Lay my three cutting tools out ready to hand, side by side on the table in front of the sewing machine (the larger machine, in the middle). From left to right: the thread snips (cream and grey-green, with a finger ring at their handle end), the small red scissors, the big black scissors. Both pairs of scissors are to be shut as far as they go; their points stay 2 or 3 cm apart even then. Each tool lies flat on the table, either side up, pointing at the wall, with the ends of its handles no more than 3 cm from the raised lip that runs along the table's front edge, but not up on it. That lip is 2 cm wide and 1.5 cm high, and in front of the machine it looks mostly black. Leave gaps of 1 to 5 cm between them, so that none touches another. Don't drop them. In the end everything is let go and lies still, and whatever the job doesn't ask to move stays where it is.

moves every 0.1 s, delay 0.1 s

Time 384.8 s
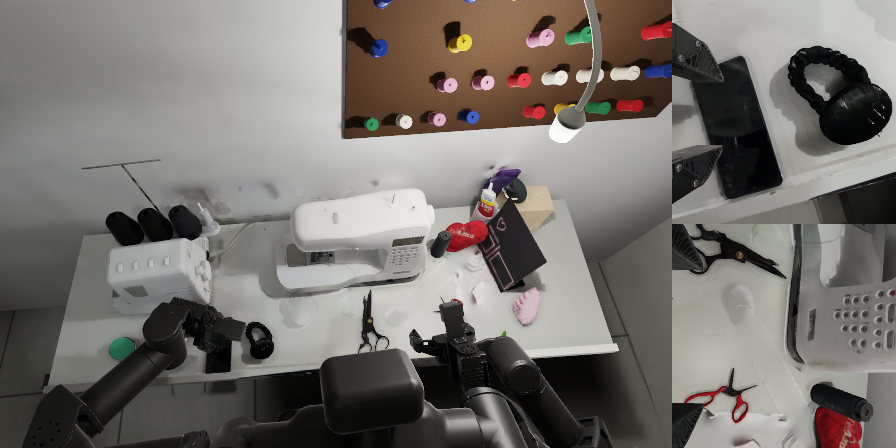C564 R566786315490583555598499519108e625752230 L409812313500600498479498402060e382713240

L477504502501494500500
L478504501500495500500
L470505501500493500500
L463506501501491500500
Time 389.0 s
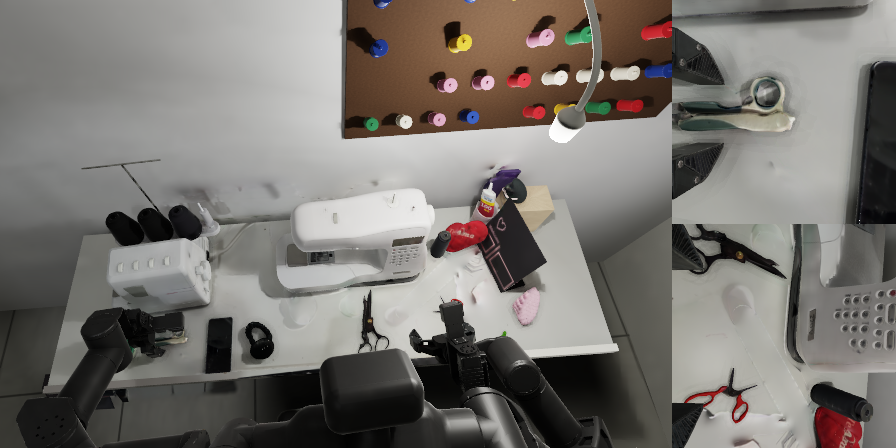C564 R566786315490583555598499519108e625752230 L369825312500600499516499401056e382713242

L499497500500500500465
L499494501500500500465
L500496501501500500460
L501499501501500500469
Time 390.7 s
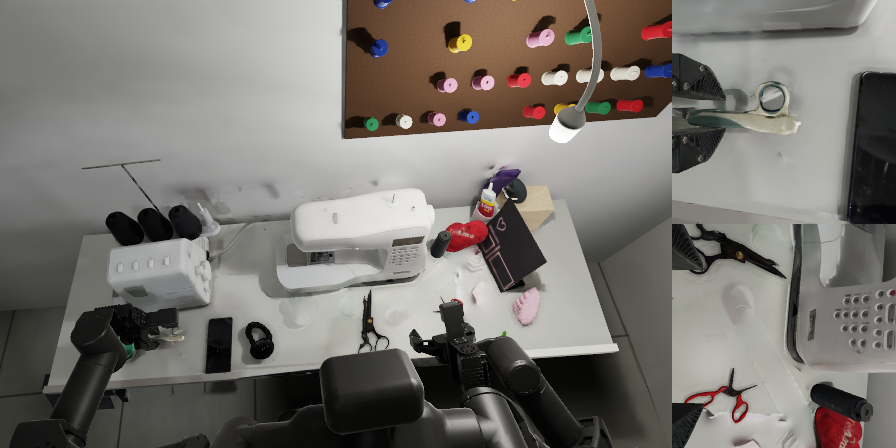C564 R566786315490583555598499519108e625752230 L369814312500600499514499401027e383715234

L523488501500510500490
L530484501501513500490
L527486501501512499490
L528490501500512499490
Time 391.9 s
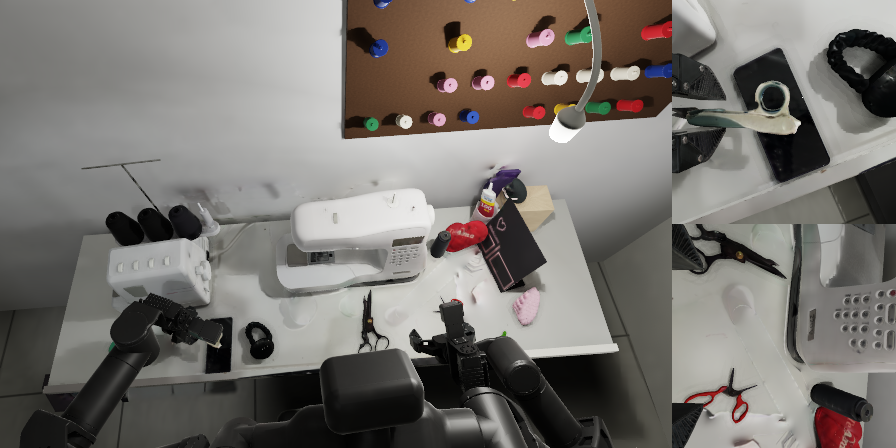C564 R566786315490583555598499519108e625752230 L404805315499600500461500408027e382714236

L529502498499513499490
L533502498499515499490
L530501499500513500490
L529501498500513500490
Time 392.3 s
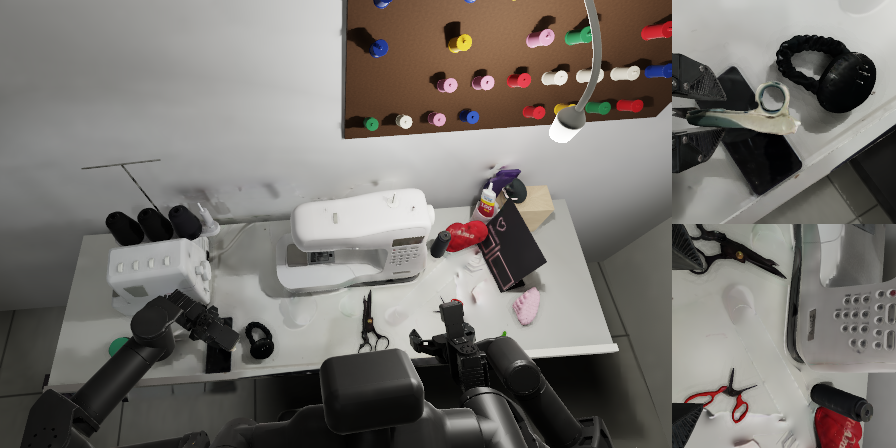C564 R566786315490583555598499519108e625752230 L416805315500600500444500417027e382711242

L533501499499515500490
L529501499499513500490
L529501498499513500490
L533502497499515500490
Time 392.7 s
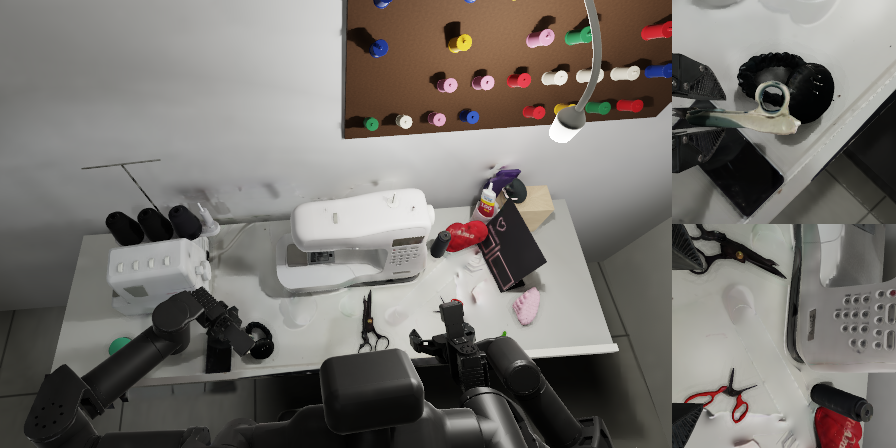C564 R566786315490583555598499519108e625752230 L427805316500600500431500427027e382708250

L530501498500514500490
L529501498499513500490
L533501498499515500490
L529501499500513500490
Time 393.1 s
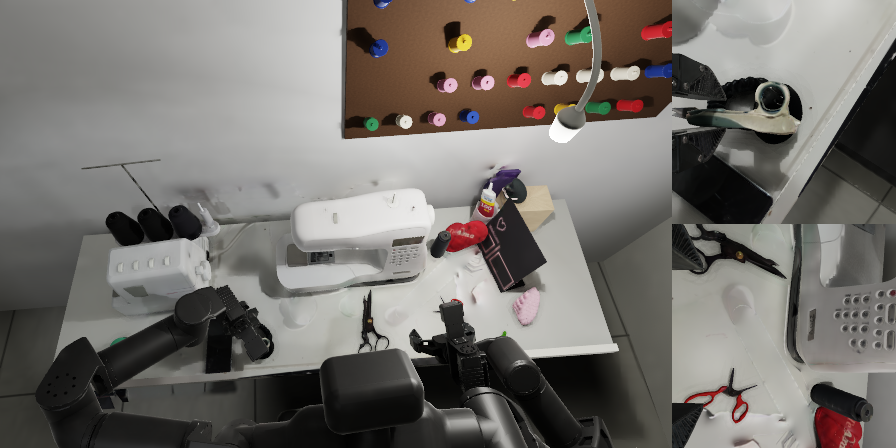C564 R566786315490583555598499519108e625752230 L442805317500600500417500445027e385704263

L529501499500513500490
L533501499500515500490
L529501499500513500490
L527506499499513500490
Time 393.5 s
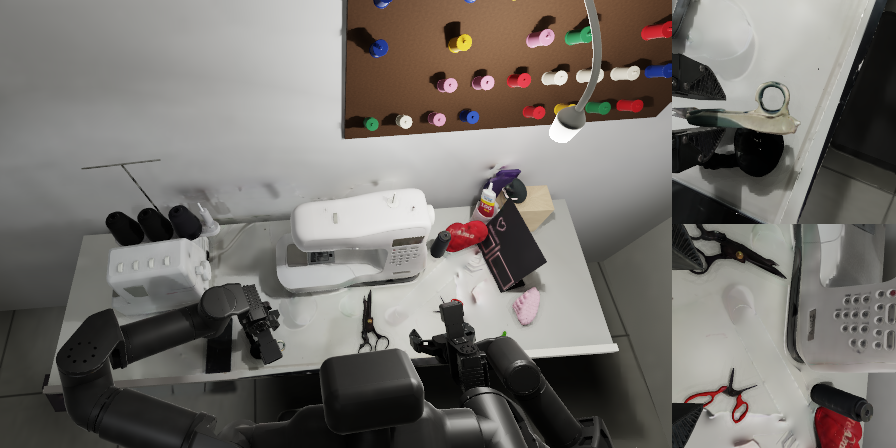C564 R566786315490583555598499519108e625752230 L454806317499600501408500461027e390701276

L531511500499514500490
L529512500500513500490
L524514499500511500490
L520515499499509501490
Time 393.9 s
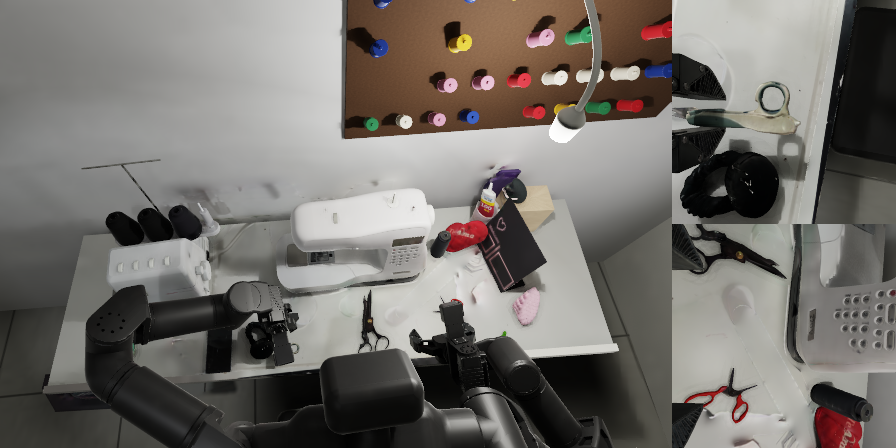C564 R566786315490583555598499519108e625752230 L465810318500600501402500479027e398701288

L517513499499508501490
L514511499500507500490
L511509499500505500490
L508507499499503500490
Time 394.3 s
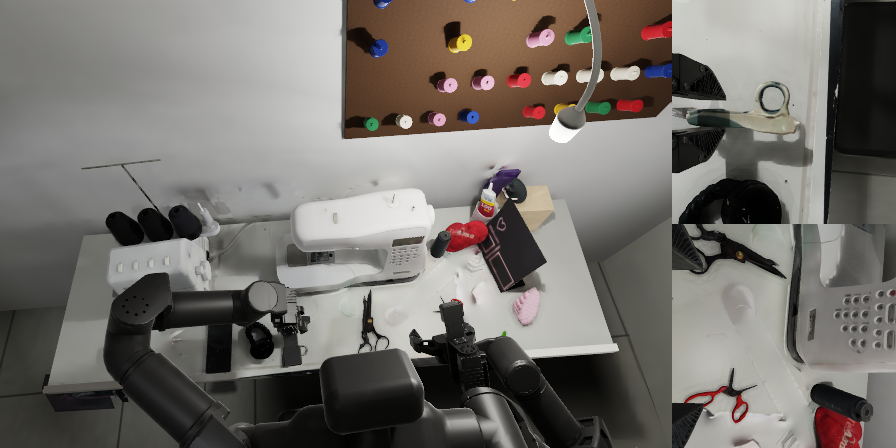C564 R566786315490583555598499519108e625752230 L471815318499600500401499488027e404702295

L507506500500503500490
L506505500500503500490
L506505499500503500490
L506505500500503500490
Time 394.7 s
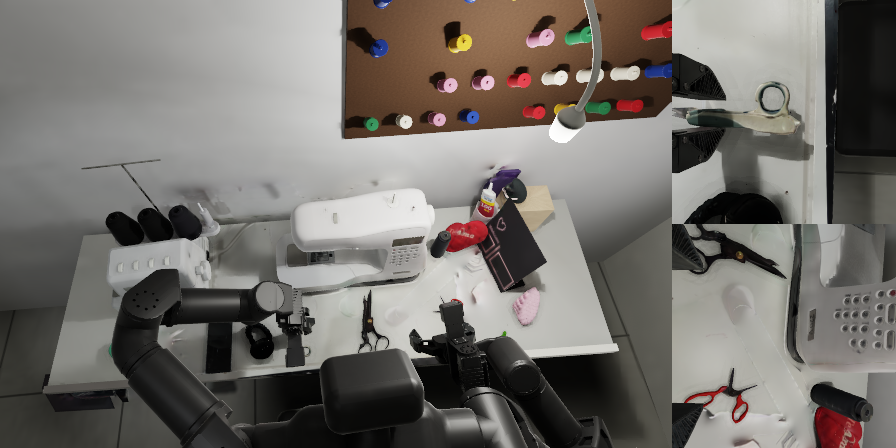C564 R566786315490583555598499519108e625752230 L474817318499600501400499492027e407704298

L506505499
L504504500499502500490
L502502500
hold
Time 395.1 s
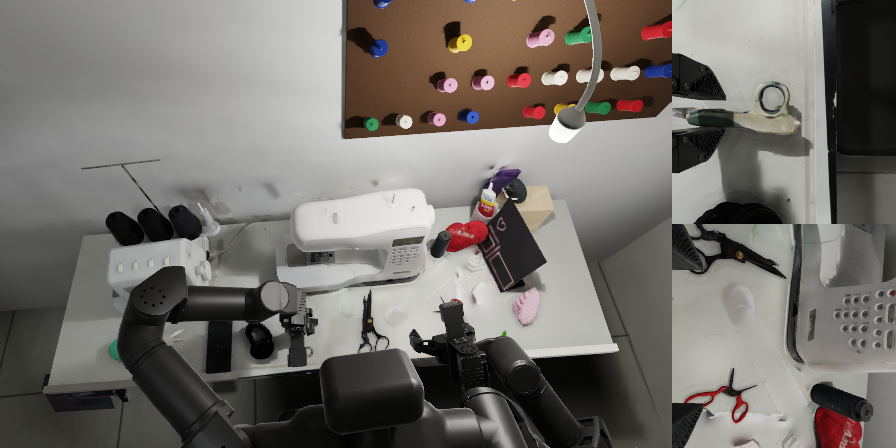C564 R566786315490583555598499519108e625752230 L475818318499600500400499495027e408704299

hold
hold
L502506500
L502510501500501500490
L501510501
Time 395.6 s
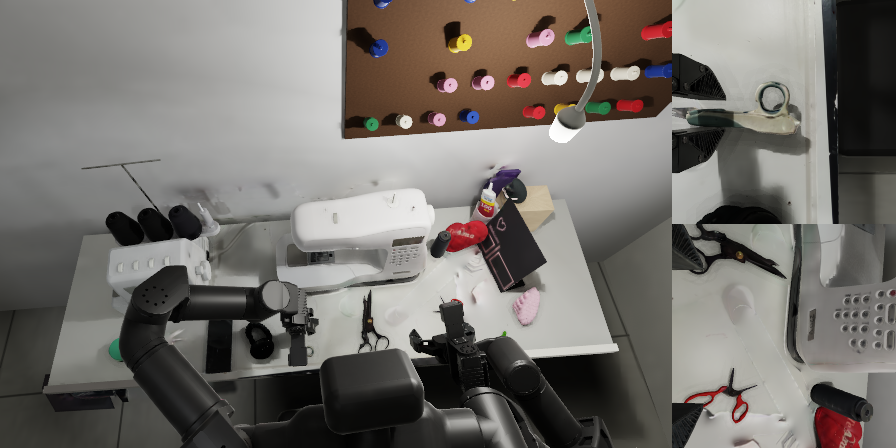C564 R566786315490583555598499519108e625752230 L476820319499600500400499496027e409705300

L500509500
L499509499
L499508500
L499505500
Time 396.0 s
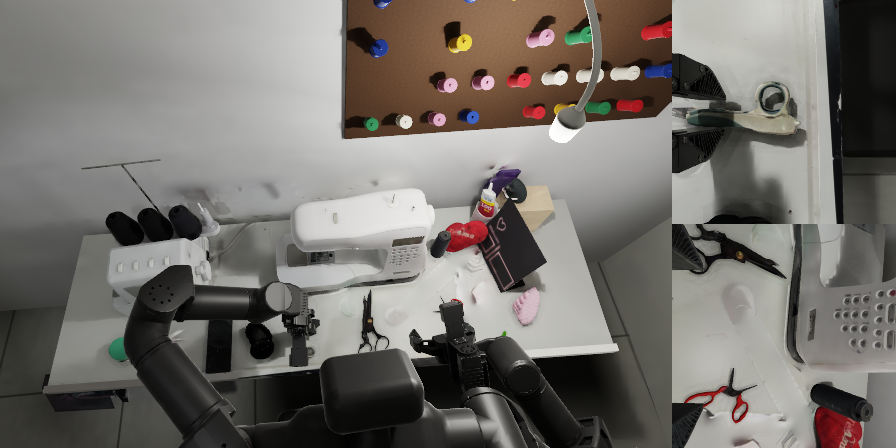C564 R566786315490583555598499519108e625752230 L476823319499600500400499496027e410707301

L499504500
L499505500
L499503500500500500516
L499501500500500500516
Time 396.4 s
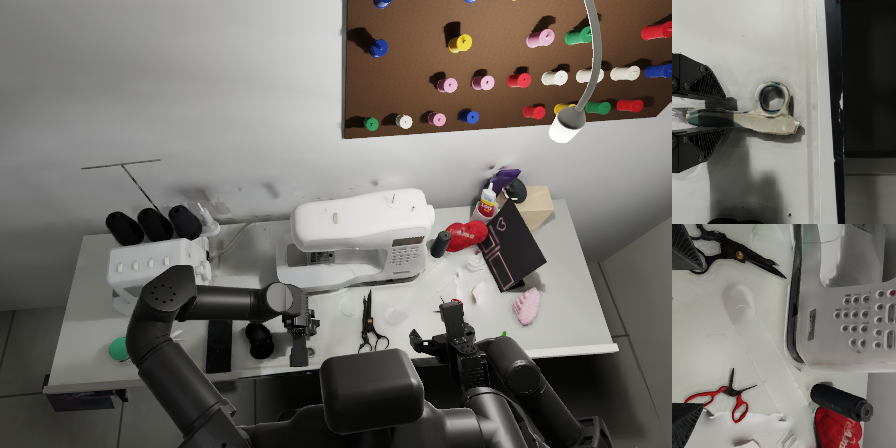C564 R566786315490583555598499519108e625752230 L476824319499600500400499496028e411707301

L499500500500500500514
L499500500500500500506
hold
hold
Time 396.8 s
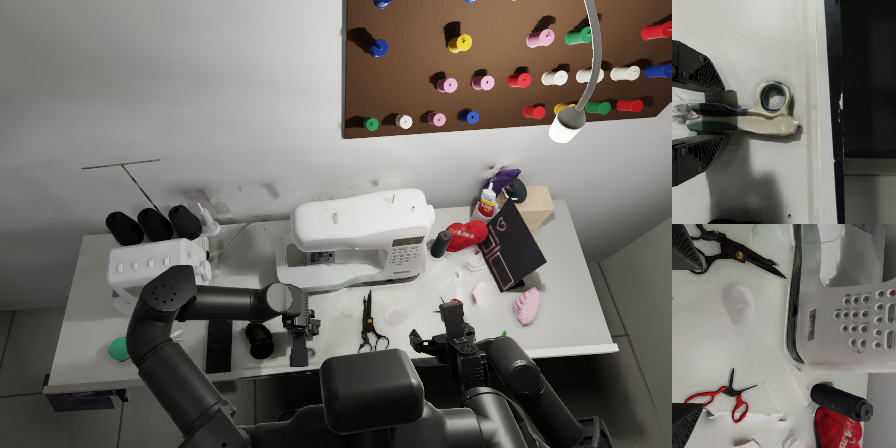C564 R566786315490583555598499519108e625752230 L476824319500600500400500496042e411707301

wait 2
L499493500
L499485500
L491473499
L483465499
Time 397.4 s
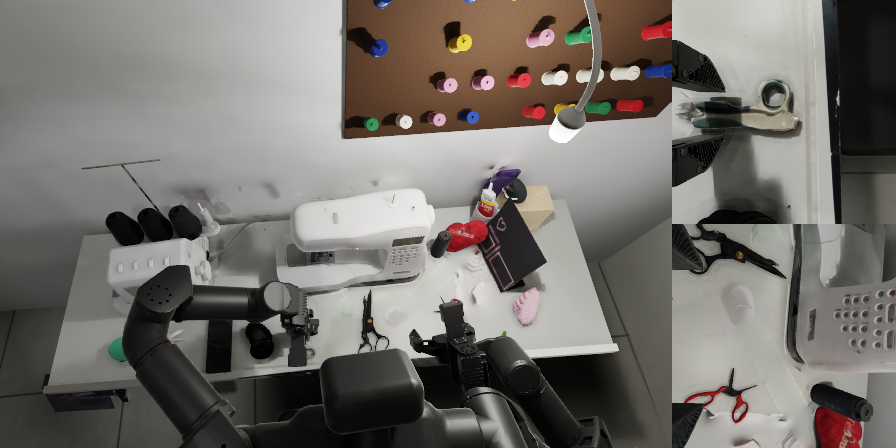C564 R566786315490583555598499519108e625752230 L475820318499600499400499496042e408705299

L471463500
L463465498
L459467498
L460467498
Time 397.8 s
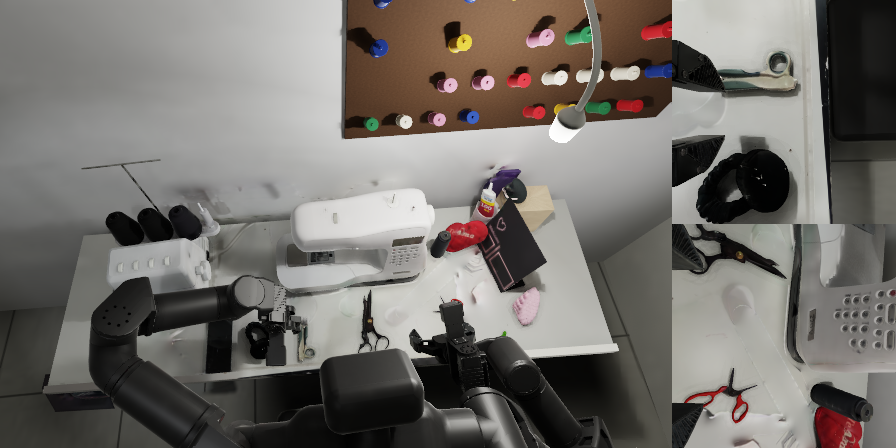C564 R566786315490583555598499519108e625752230 L460804316499600499400499497042e396697285

L461468499e476489459
L463469499e479494460
L472476500
L482484502
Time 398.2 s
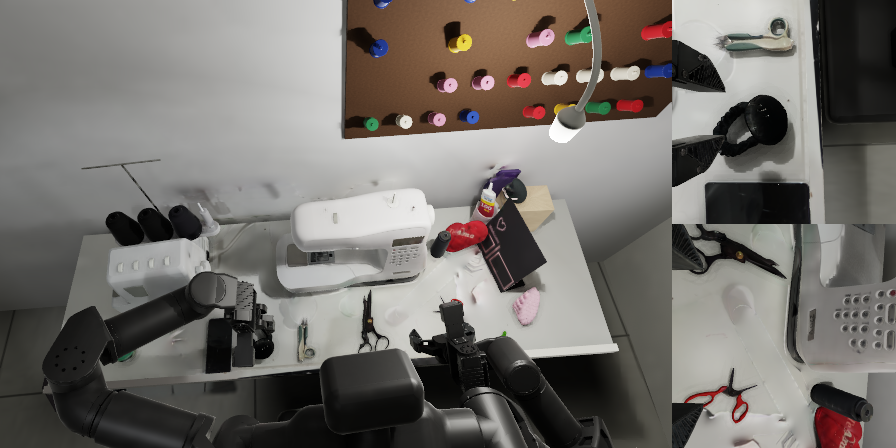C564 R566786315490583555598499519108e625752230 L446792314499600500400499496042e388694270

L492493501
L498498501
hold
hold
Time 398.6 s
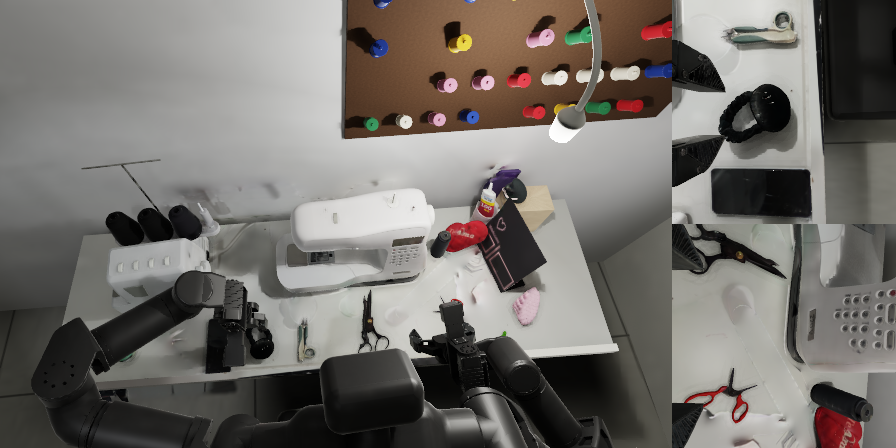C564 R566786315490583555598499519108e626752230 L444791315500600500400500496042e387695266

R501502500e502498500
R504507499498499499500e507492502
R510515498494498498500e514485505
R516522498492497497500e520477509
R521527498491496496500e524469511
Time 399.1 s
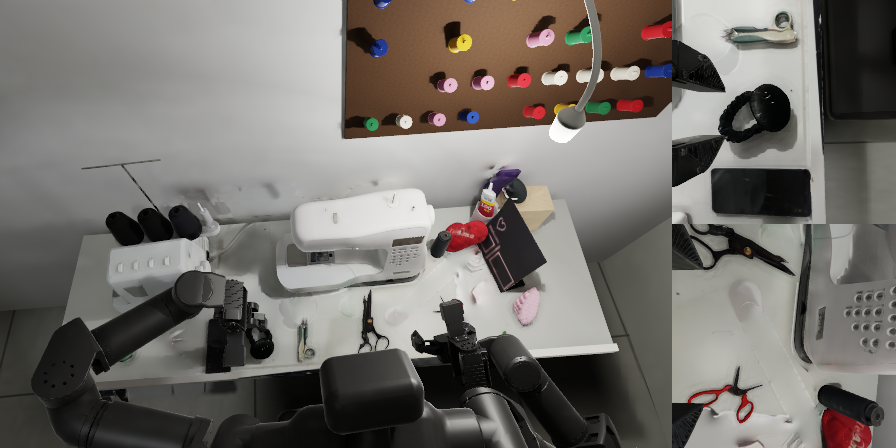C564 R568791315490587549597498523108e631746233 L444791314500600500400500496042e387695266

R527531498490496494500e526462516
R532532498489495493500e526457522
R534532499488494493500e524453528
R537530502488494493500e520450535
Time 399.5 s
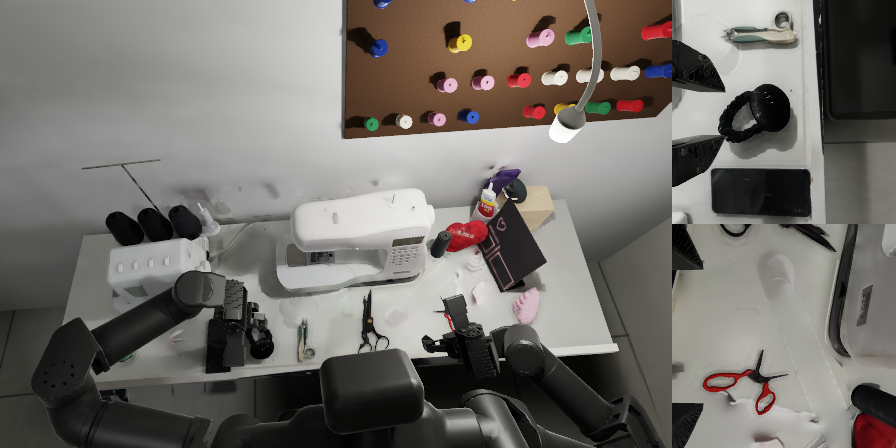C564 R580803315494594535595495531108e639729242 L444791314500600500400500496042e387695266

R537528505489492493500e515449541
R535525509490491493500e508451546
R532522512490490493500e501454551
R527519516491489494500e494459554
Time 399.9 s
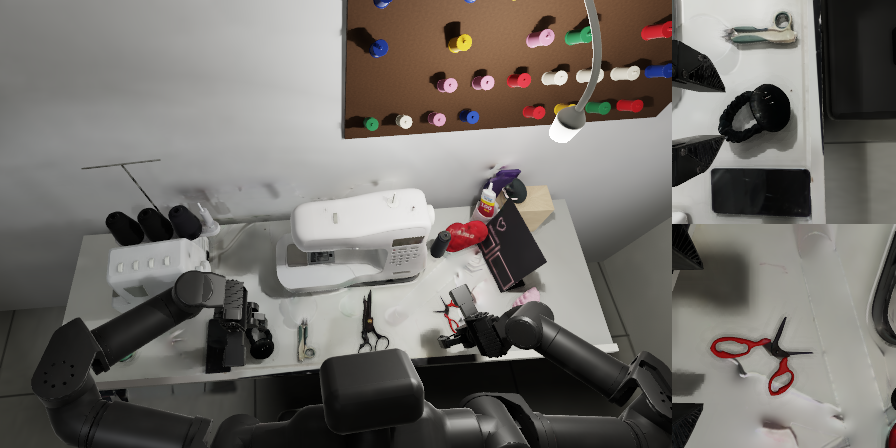C564 R593814319498598520589492544108e643710260 L444791314500600500400500496042e387695266

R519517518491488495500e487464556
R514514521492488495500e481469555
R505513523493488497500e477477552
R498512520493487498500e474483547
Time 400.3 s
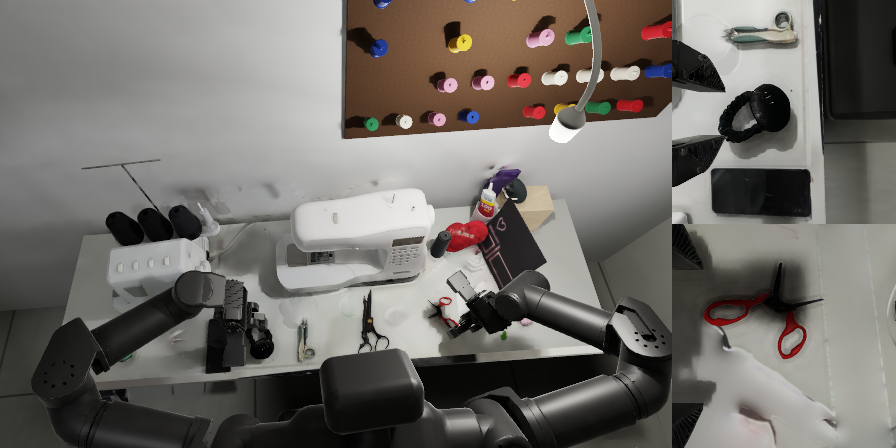C564 R597820327500600508580495560108e636697281 L444791314500600500400500496042e387695266

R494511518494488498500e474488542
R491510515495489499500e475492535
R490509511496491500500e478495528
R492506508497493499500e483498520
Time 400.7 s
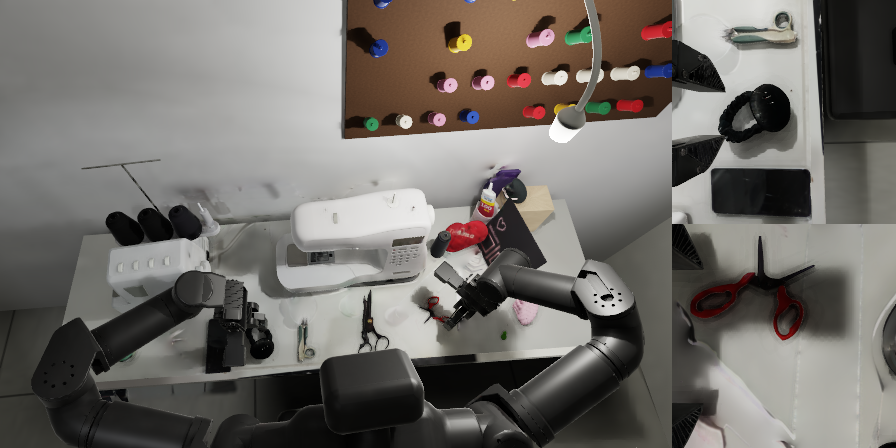C564 R593823334500600501569499572108e626693295 L444791314500600500400500496042e387695266

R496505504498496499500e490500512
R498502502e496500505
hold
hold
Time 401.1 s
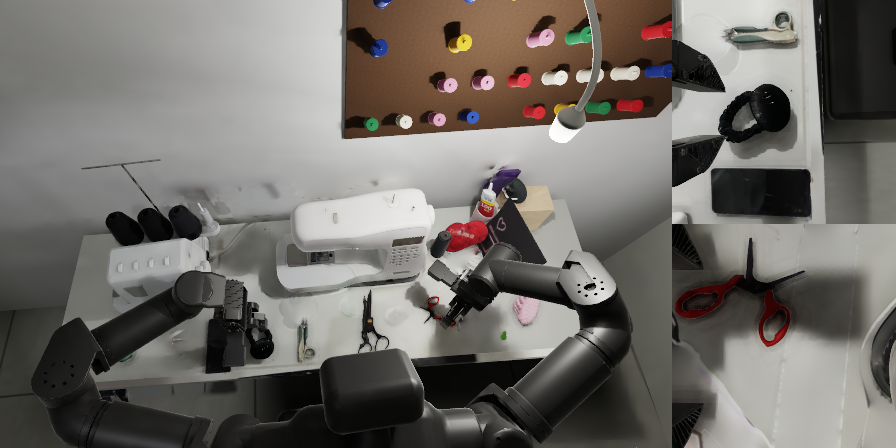C564 R592824334501600499567500574108e623692299 L444791314500600500400500496042e387695266

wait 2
R499500501500497500500
R497500501500495500500
R493500501500490500500
R490501500500484500500
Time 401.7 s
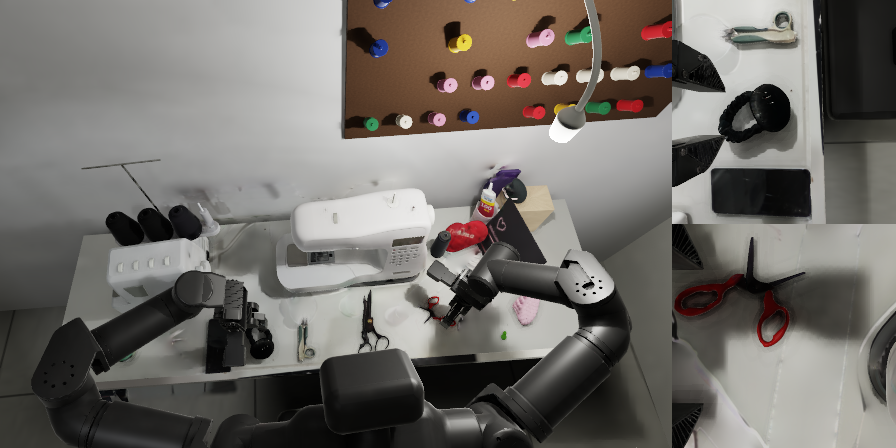C564 R591824335501600500562500578108e622692300 L444791314500600500400500496042e387695266

R489500500500483500495
R490500499499485500495
R492500500499489500500
R493500500500490500500
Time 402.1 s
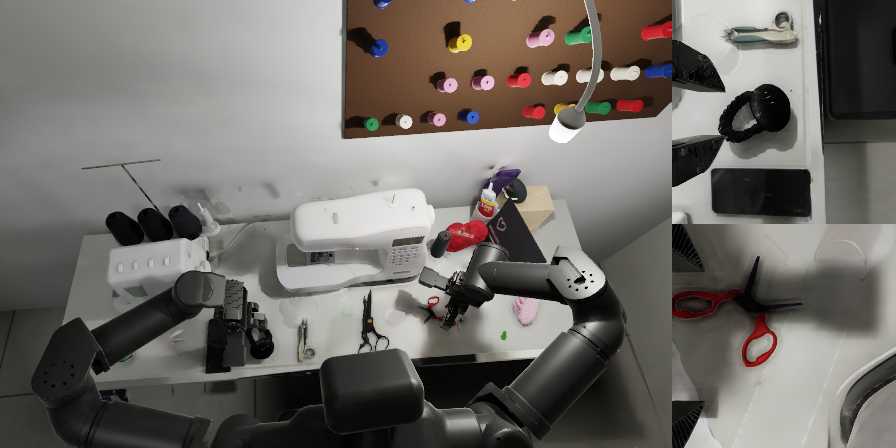C564 R587825336501600500542500591104e619691302 L444791314500600500400500496042e387695266

R493500500500489500500
R493500499500490500500
R494500499500493500500
R495500499499493500500
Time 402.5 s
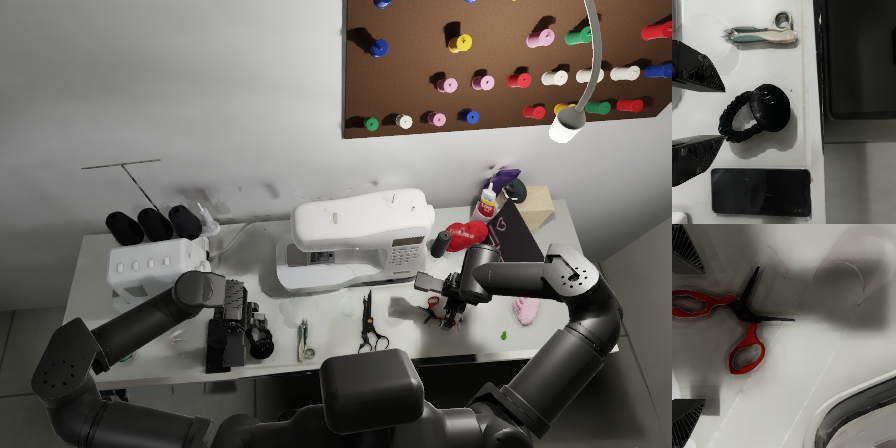C564 R585825336501600500530499596103e617690304 L444791314500600500400500496042e387695266

R495500500499492500500
R495500500500492500500
R495500499500493501500
R496500498500494501500
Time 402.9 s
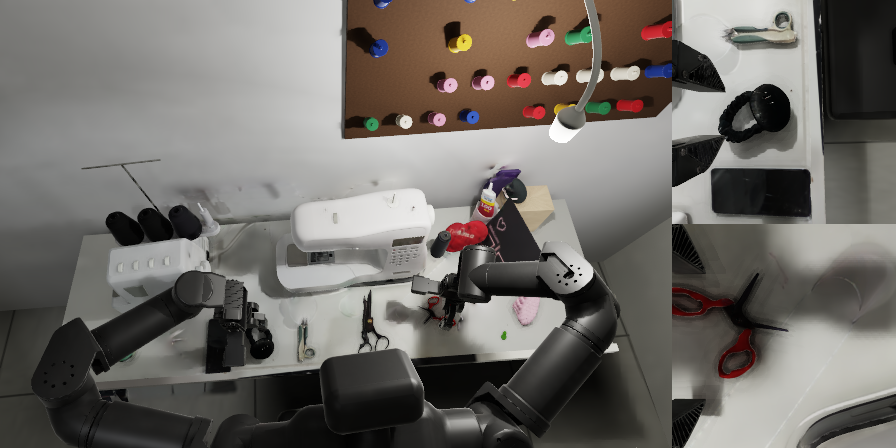C564 R583825337501600500518500598103e615689305 L444791314500600500400500496042e387695266

R497500499500496500500
R497500499499496500494
R496500499500496500494
R497500499500496500495
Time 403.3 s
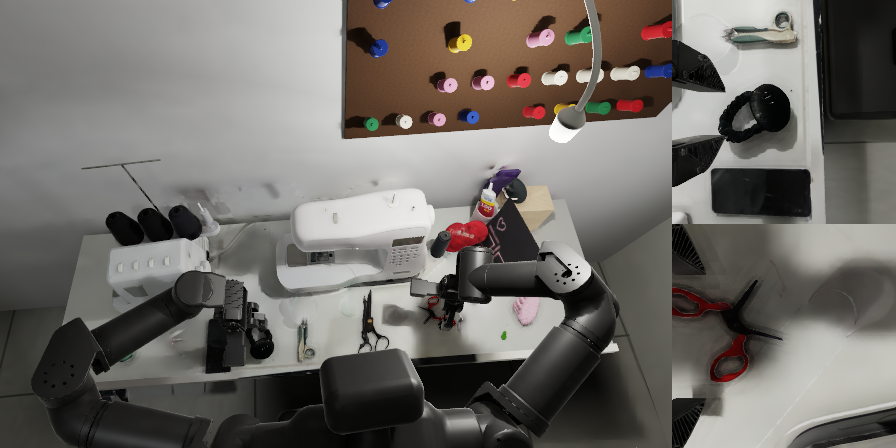C564 R582825337501600500513500599100e615688305 L444791314500600500400500496042e387695266

R497500500500495500500
R497500500500496500500
R497500499500496500500
R497500499500496500500
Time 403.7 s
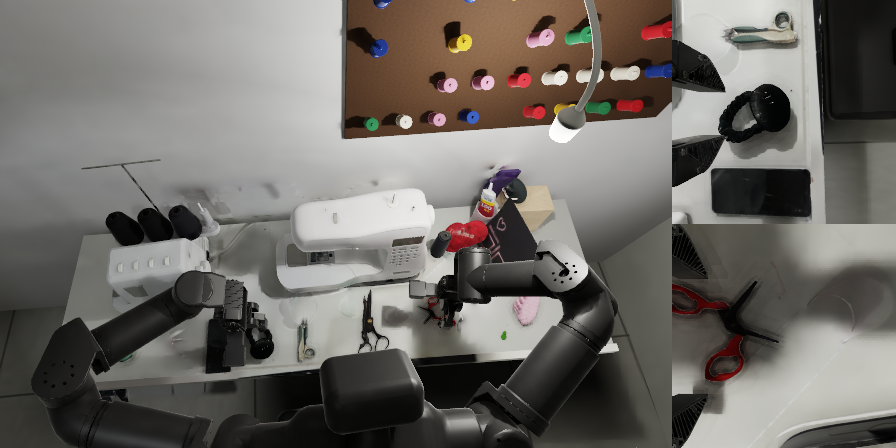C564 R581825337501600500506499600097e614688306 L444791314500600500400500496042e387695266

R497500499500496500500
R498500499
R498500498499497500500
R497500499499496500500
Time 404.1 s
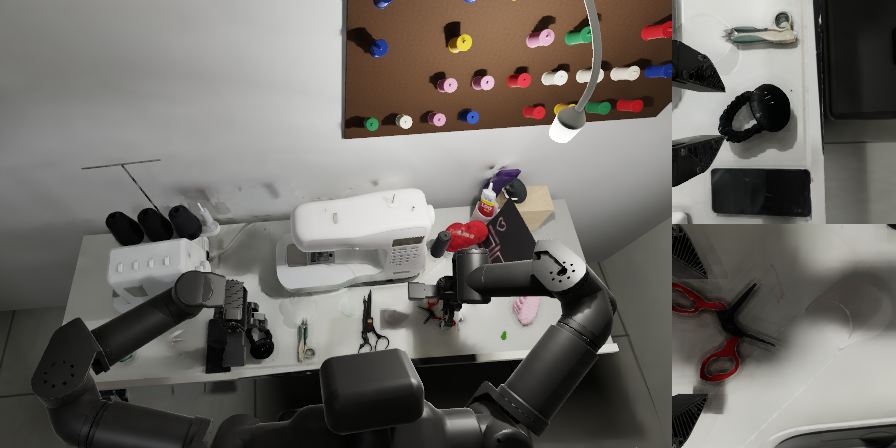C564 R580825337501600500502500600097e613688306 L444791314500600500400500496042e387695266

R497499500500496500500
R498499500
hold
hold
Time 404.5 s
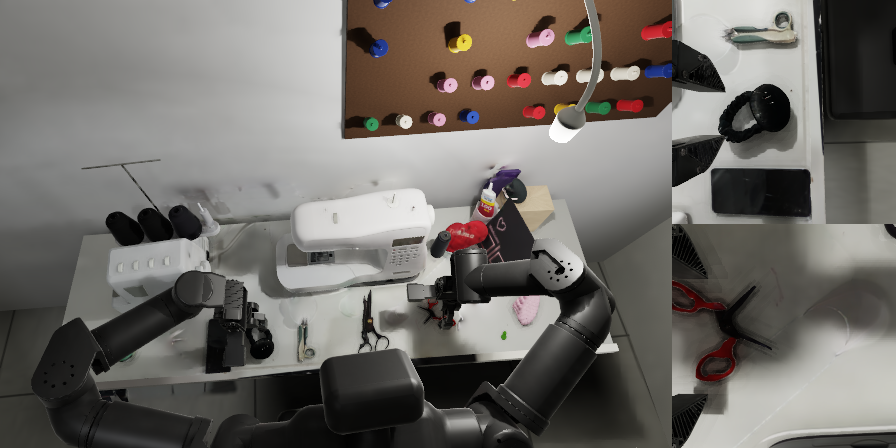C564 R580825337501600500498500600097e612687307 L444791314500600500400500496042e387695266

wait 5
R499501500
R499502500
R499503500
R498503500
R499502502
R499502502
R499503502
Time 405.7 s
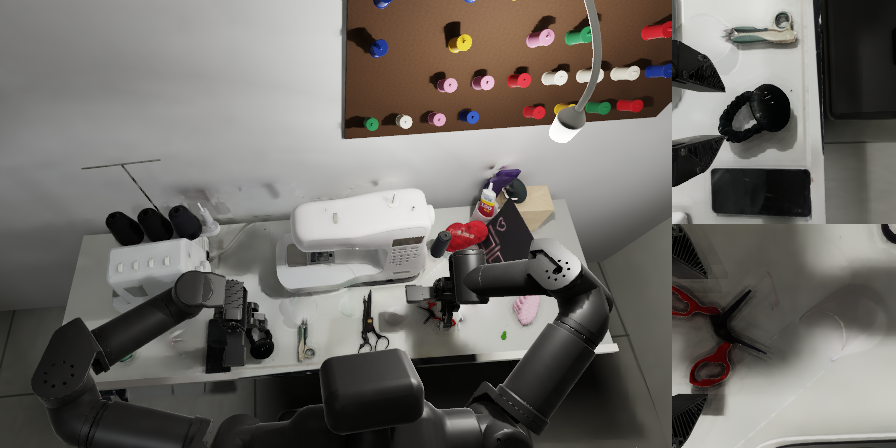C564 R579826336501600500498500600097e612688307 L444791314500600500400500496042e387695266

R499503502
R499503502
R499502502
R500503501
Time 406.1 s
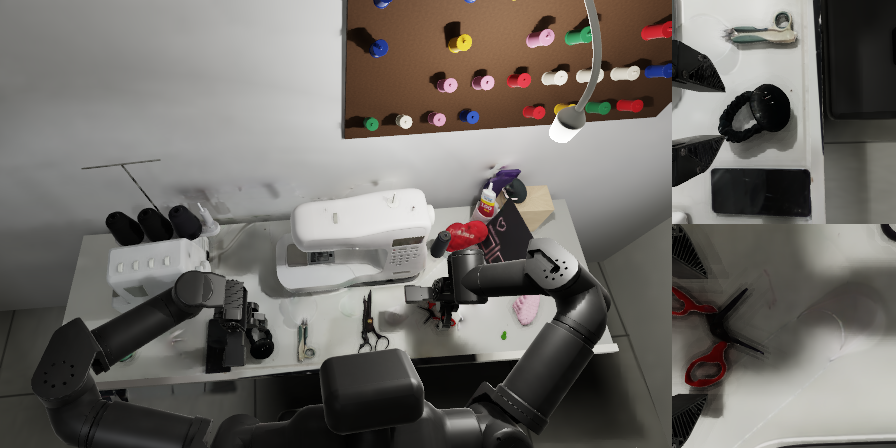C564 R578827336501600500498500600097e611689308 L444791314500600500400500496042e387695266

R500503502
R500503502
R500503502
R500503501
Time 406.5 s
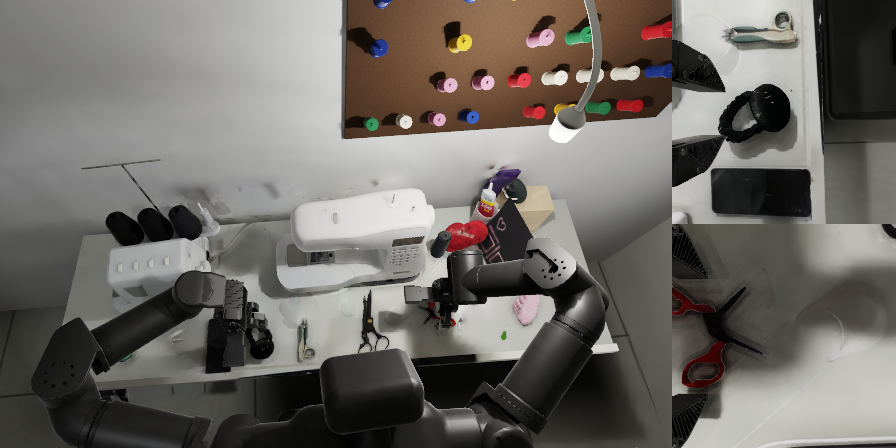C564 R578828336501600500498500600097e611689308 L444791314500600500400500496042e387695266

R500503502
R500503502
R500503502
R500503502
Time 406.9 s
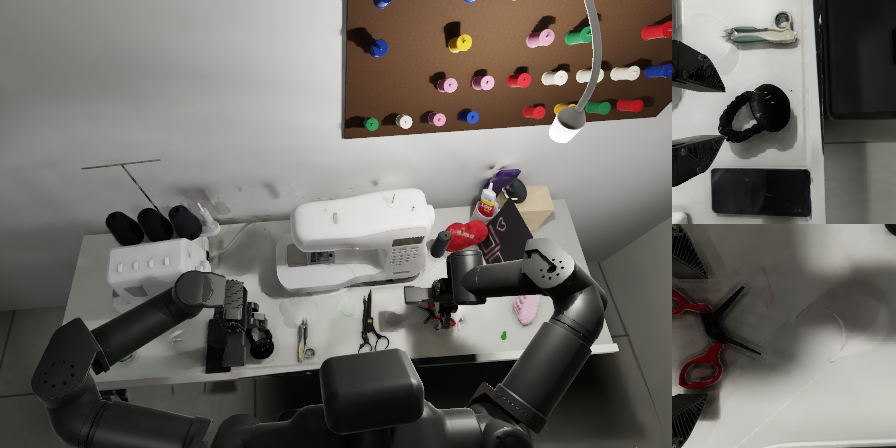C564 R578829336501600499498501600097e611690308 L444791314500600500400500496042e387695266

R500503502
R500503502
R500503502
R500500500
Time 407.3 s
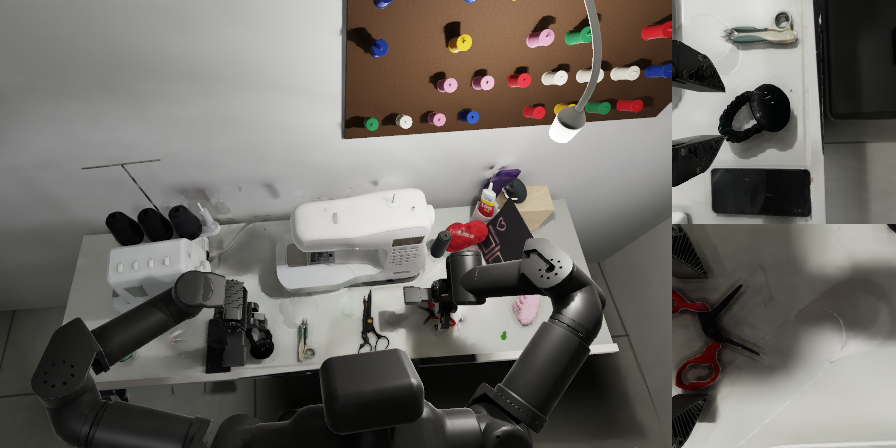C564 R578830337501600500498500600098e610691309 L444791314500600500400500496042e387695266

R500500500
hold
hold
R501498501500500500490
R501495502500500500490
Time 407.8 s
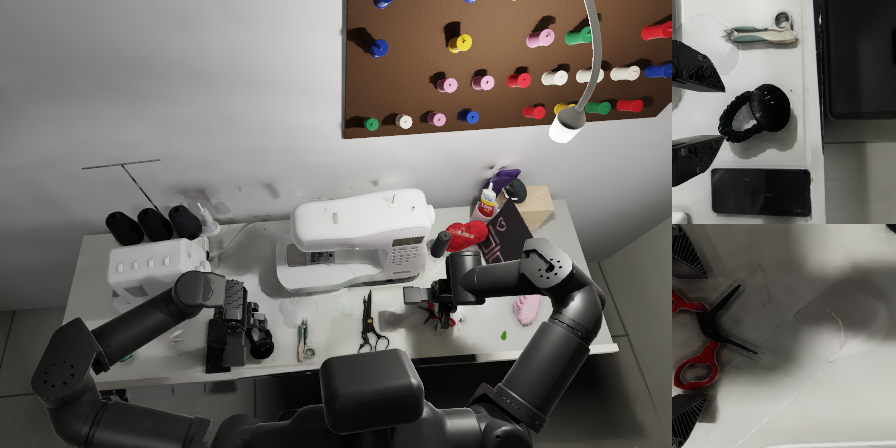C564 R578829337501600500498500600096e610690309 L444791314500600500400500496042e387695266

R500494502500500500483
R500495501500500500487
R501495501500500500481
R501495501500500500486
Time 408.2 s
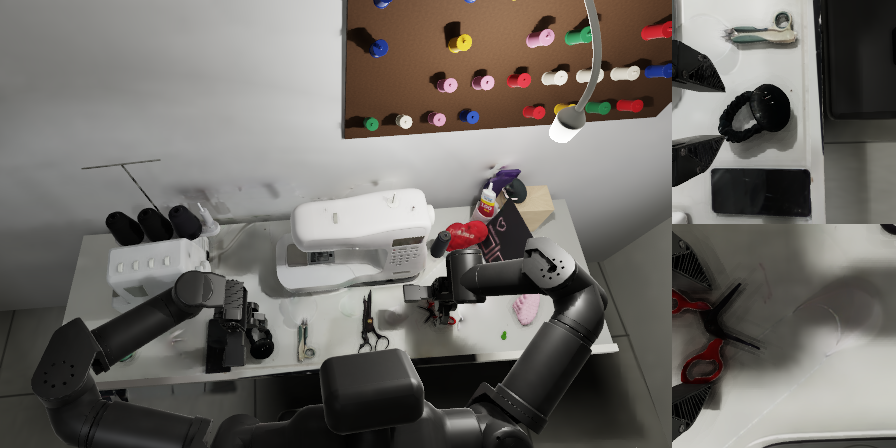C564 R578827338501600500498500600077e611689308 L444791314500600500400500496042e387695266

R501496501500500500476
R501497501500500500482
R501499500500500500460
R501500499500500500460
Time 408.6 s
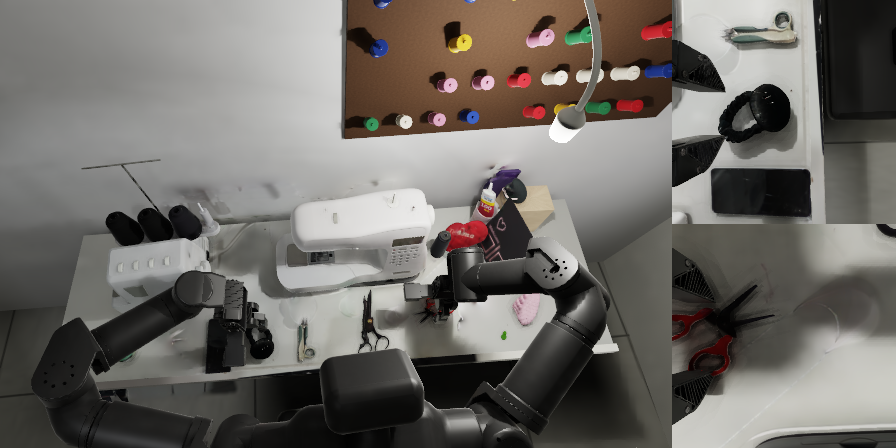C564 R578826338501600500498500600062e611688308 L444791314500600500400500496042e387695266

R501500500500500500460
R501500500500500499460
hold
R500495500
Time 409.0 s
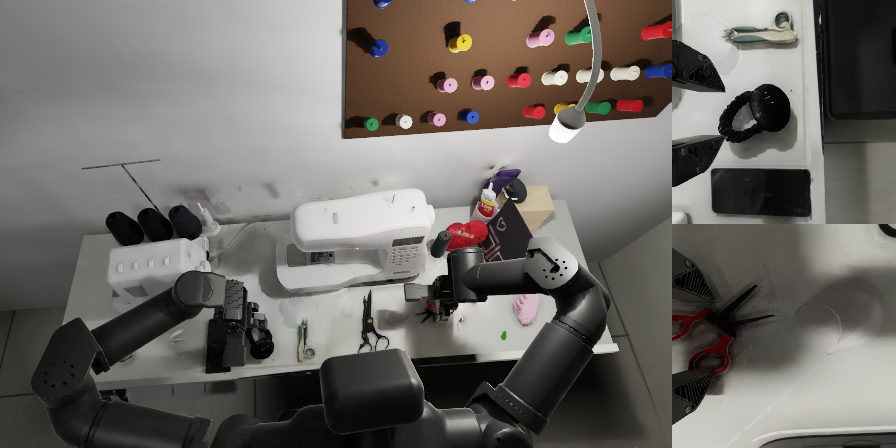C564 R578826338501600500498500600062e611688308 L444791314500600500400500496042e387695266

R500490500
R500477495
R501466488
R500476493
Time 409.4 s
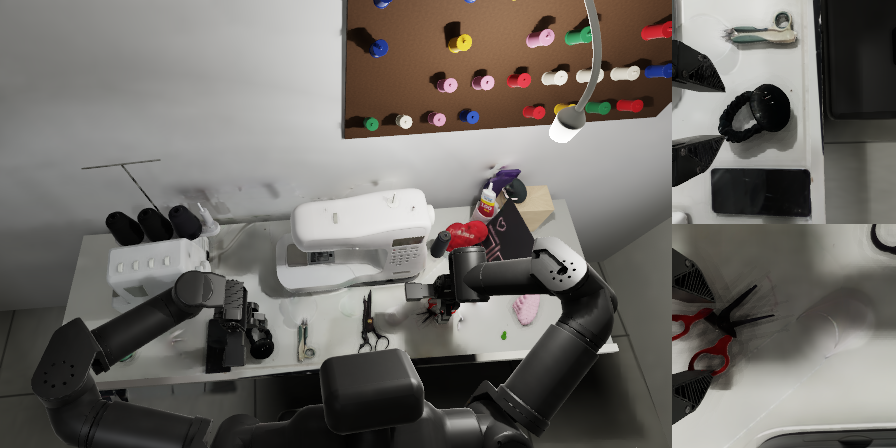C564 R578818335501600500497500600062e612684305 L444791314500600500400500496042e387695266

R500491500
hold
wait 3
R497500499500503500490
R493500498500506500490
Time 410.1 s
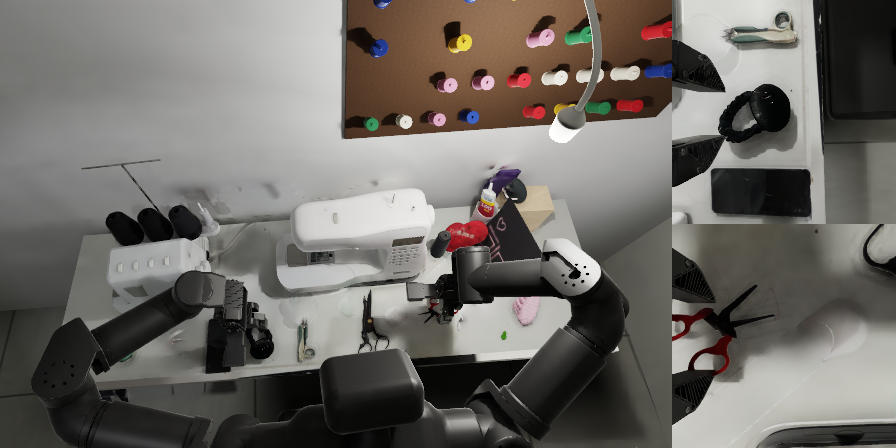C564 R578815334502600500500500600062e613681303 L444791314500600500400500496042e387695266

R487501498500508501490
R485501497500509501490
R485501498501510500490
R490501500501506500490
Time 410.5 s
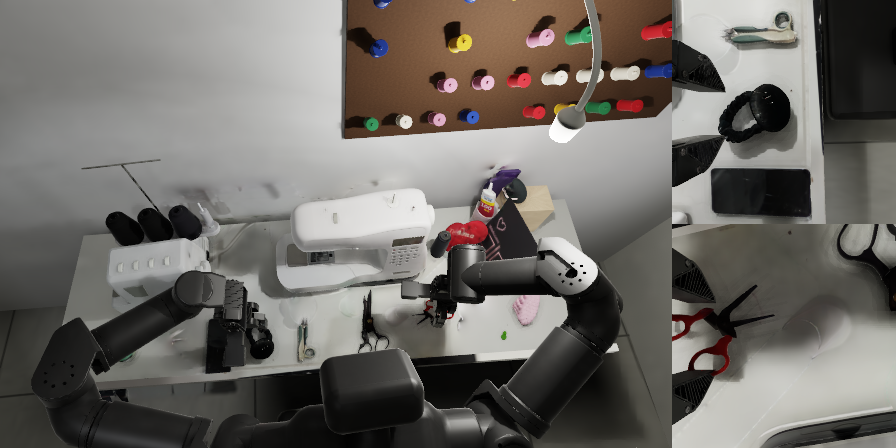C564 R573815332501600499514500599062e612682305 L444791314500600500400500496042e387695266

R489501500500506500490
R488501499500510500490
R485501499501510500490
R488501499501508500490
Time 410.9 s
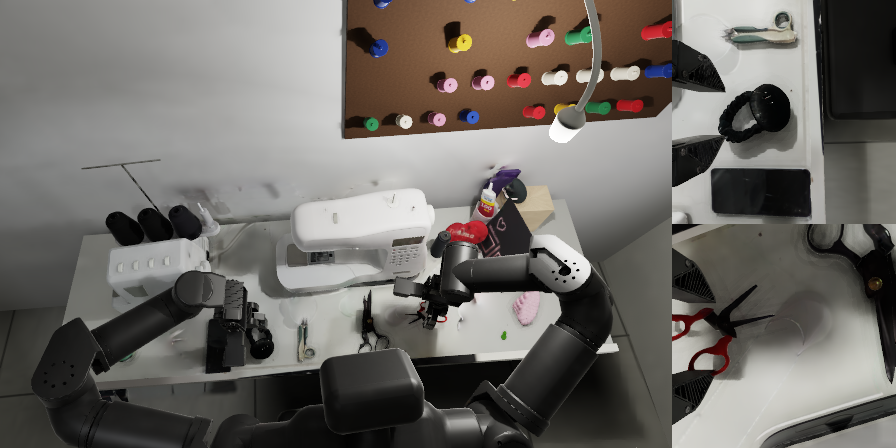C564 R568816331501600499527501596062e610684307 L444791314500600500400500496042e387695266

R488501499500507500490
R487501499500509500490
R486501499501510500490
R489501500501508500490
